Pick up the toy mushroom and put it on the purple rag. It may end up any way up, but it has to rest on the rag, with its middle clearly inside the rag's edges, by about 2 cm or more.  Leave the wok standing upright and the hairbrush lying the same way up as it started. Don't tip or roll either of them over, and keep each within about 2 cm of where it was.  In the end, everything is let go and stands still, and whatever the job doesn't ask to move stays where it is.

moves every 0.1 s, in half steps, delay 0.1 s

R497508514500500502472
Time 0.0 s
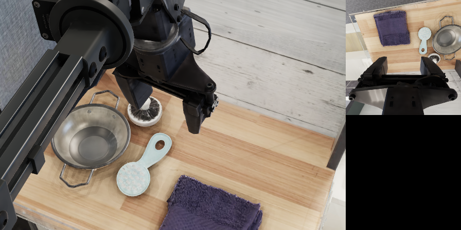C553 R505606329512599503416509553056

R491516527500500504472
R482536559497500506483
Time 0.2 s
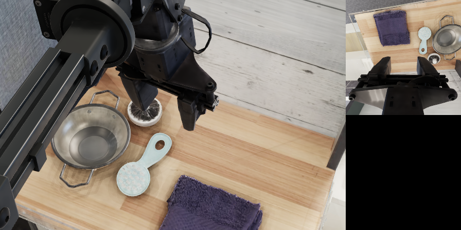C553 R505607330512599502416509554038

R474552582497498510500
R467568597497496512500
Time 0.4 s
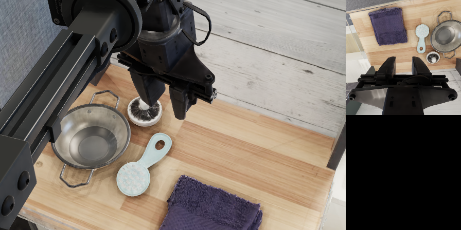C553 R504610335509600500417508555028

R466574601497498512500
R469584592497498510500
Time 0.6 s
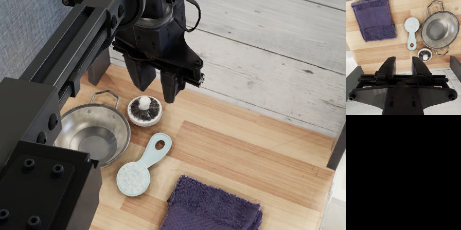C553 R501616345505600499416505554028

R472592580497498508500
R479590552497498508500
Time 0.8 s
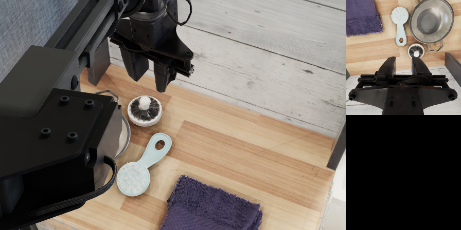C553 R499624353503600499416503554028

R483582533499498506500
R488558517
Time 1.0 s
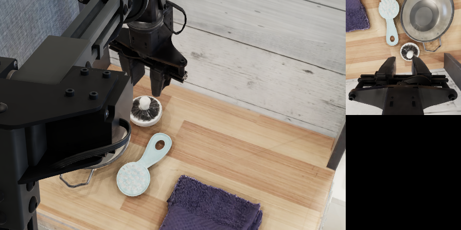C553 R498633358500600498416502554028

R491538507
R492516503
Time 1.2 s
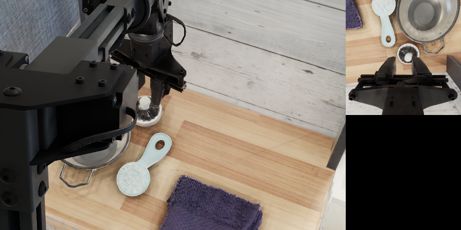C553 R498638359500600498416501554028

R492506503
R492502503
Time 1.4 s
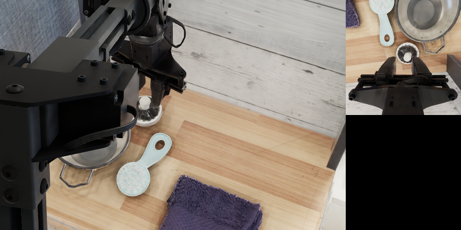C553 R498638360500600498416501554028

R492502503
R492502503
R492502503
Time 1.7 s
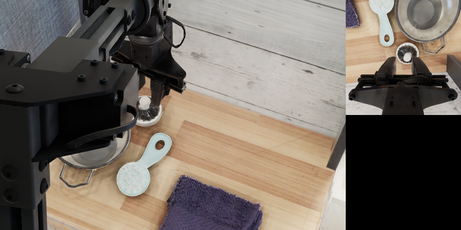C553 R498638360500600498416501554028

R496500502
hold
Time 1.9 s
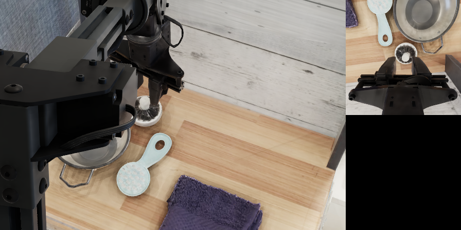C553 R497638360500600499416500554028

hold
hold
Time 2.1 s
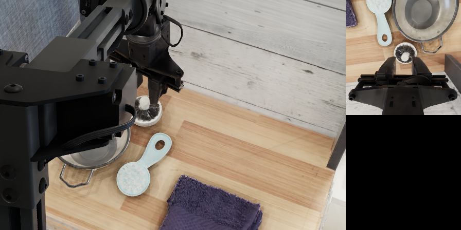C553 R497638360500600499416500554028

R498510498
R496518496
R497516494
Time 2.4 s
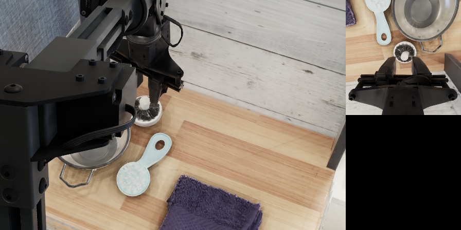C553 R497639361500600501416500554028

R497516494
R498516496
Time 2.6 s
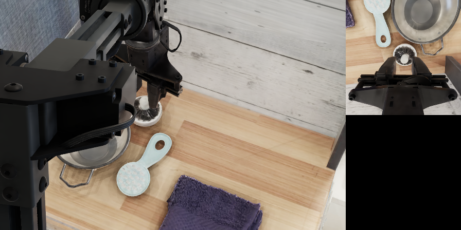C553 R497640360500600500415500553028

R496518496
R496518496
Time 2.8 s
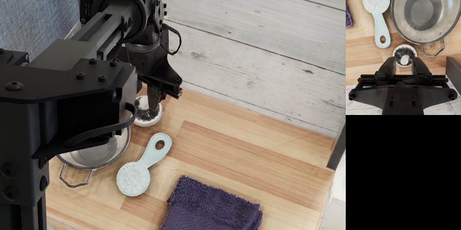C553 R497642360500600501415500553028

R498518496
R498516496
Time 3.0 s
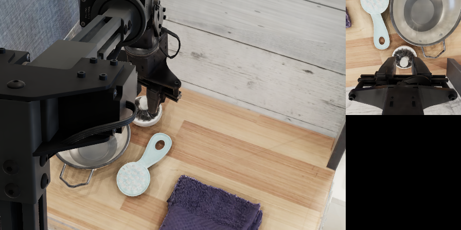C553 R496643360500600501415500553028

R498512496496500500472
R498506496496500500472
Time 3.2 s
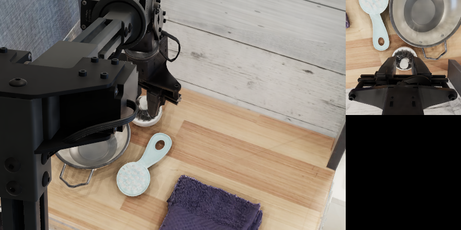C553 R496644360500600500415500553022

R500504496498500500485
R500502498498500500488
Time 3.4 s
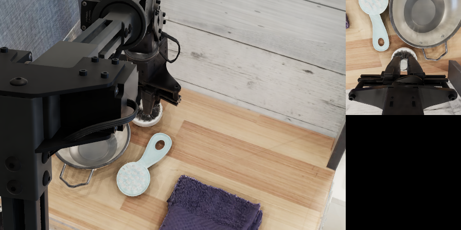C553 R496644360500600500415500553013

R498504496498500500488
R500502496498500500488
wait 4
R500484498
R502468496
R514442475
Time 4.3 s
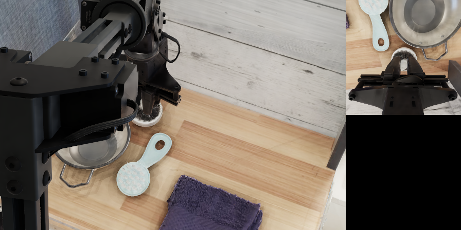C553 R496644360500600499415500553013

R524422454
R537424431
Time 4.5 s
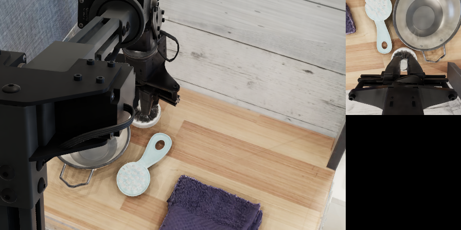C553 R496640357499600498415500553013

R552442413
R557466403
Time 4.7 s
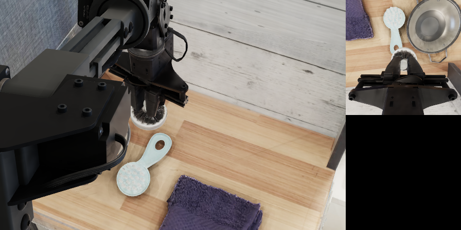C553 R499634349499600499415500552013

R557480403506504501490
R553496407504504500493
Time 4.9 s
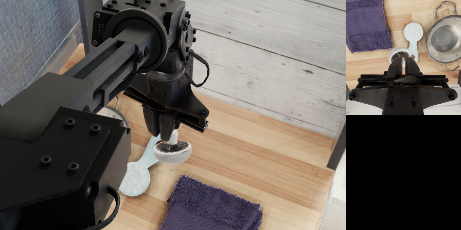C553 R504632339498600497415500552004

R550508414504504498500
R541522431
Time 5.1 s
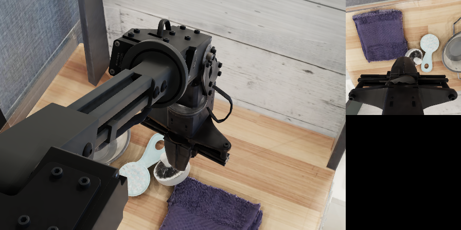C553 R509633329498600497415500552000

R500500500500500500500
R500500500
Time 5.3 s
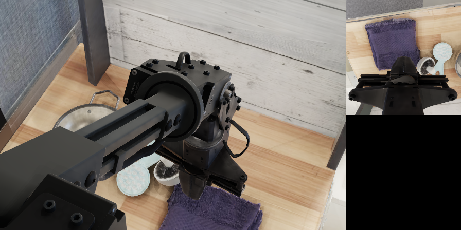C553 R512635324498600497415500553000

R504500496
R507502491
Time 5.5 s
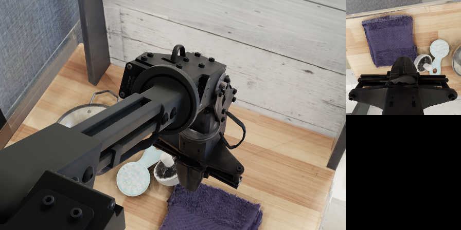C553 R511635325498600497415500552000

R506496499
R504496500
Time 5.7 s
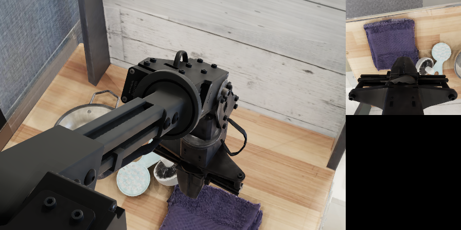C553 R511635325498600497415500552000

R504496498
R499494510499506492540
R492494523493512485540
R475498548486520475532
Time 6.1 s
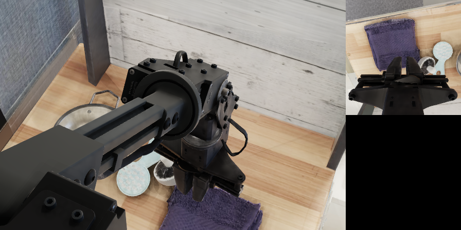C553 R511635325500600496418503557020

R459502571481522468512
R453514568480514474500
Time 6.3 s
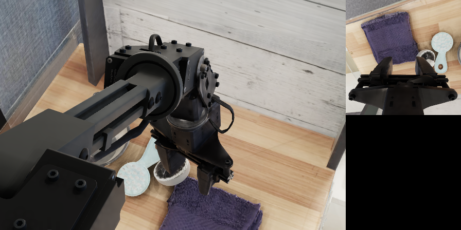C553 R509635330510599491425513565041

R460524559486508483500
R479526534491504489500
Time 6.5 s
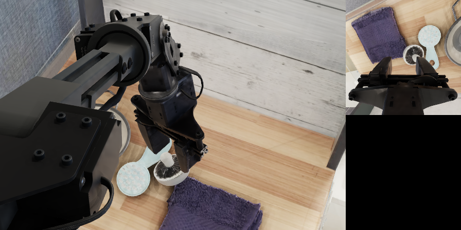C553 R505636337517597484430523568042

R491524515494502495500
R498512504
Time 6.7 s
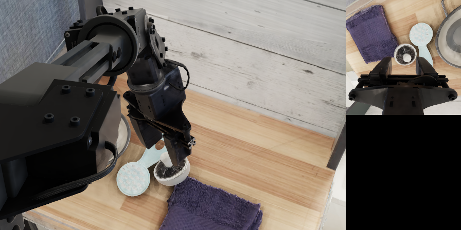C553 R503639339519596481432527568042

R499502506
R500498504
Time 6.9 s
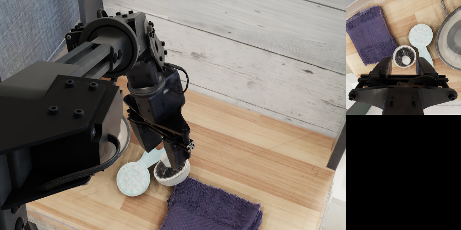C553 R503640339519596480432527568042

R500498504
R500498504
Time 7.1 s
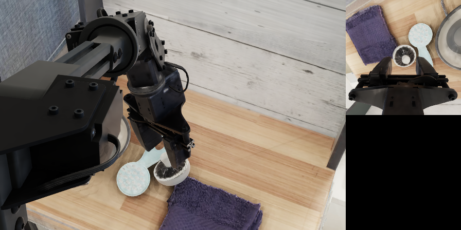C553 R503640339519596480432527568042

R500498504
hold
hold
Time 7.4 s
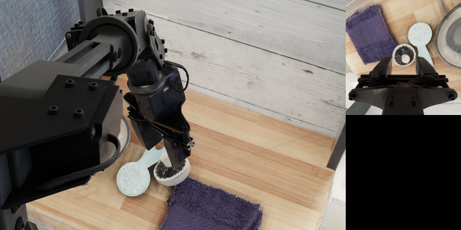C553 R503640340519596481432527568042

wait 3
R500508500
R498516500498498498500
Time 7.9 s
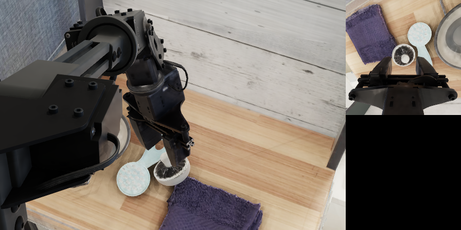C553 R503640340519596480432527568042

R498514500
R498512498
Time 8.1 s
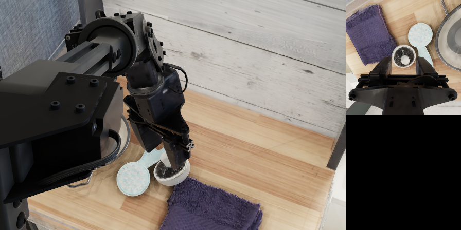C553 R503641339520596479432529568042

R500512498
R502516498
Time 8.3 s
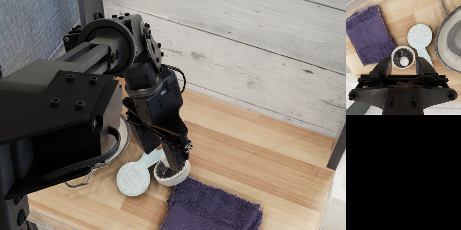C553 R503642339520596479432530567042

R502514500
R502512498
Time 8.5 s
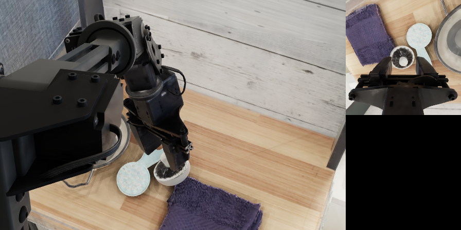C553 R503643340521596479432529567042

R502512498
R502508496500500500460
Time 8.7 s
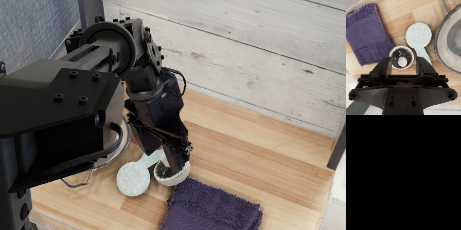C553 R503644340521596479432529567042

R502506496500500502460
R502502498500500500472
